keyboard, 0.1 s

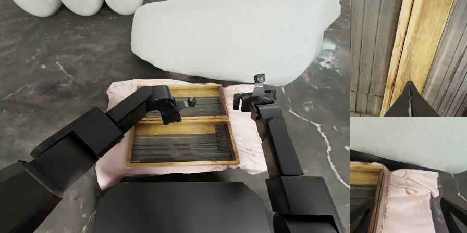R 305 502 399, 10 52 85, 98 -17 -1, 99. L -4 575 318, 19 98 4, 26 -2 -96, 0. Base. Camera 639, 1 86 51, 100 -1 0

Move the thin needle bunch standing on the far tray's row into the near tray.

L> d5 f1 s3 e4 x1
